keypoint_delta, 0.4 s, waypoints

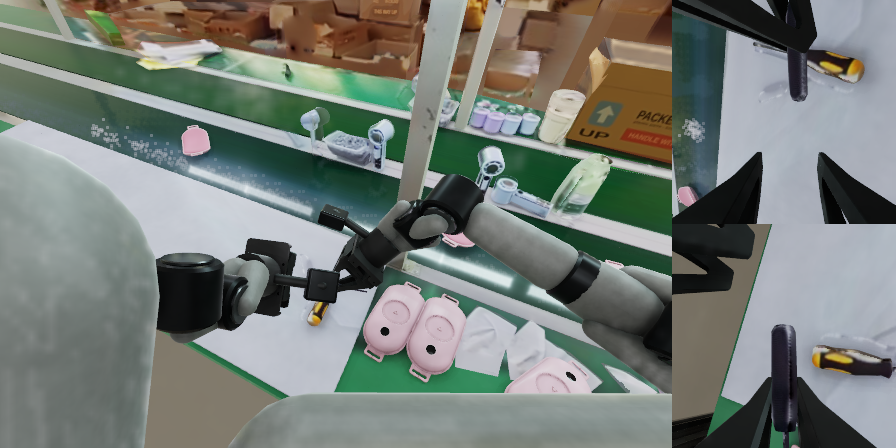R -8 488 331, -70 69 -19, 16 41 90, 14. L -86 454 321, 21 81 54, -15 58 -80, 34. Base. Camera 630, 0 71 70, 100 0 0

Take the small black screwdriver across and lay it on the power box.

R544492477503509521500496496 L496493495496504494498500502
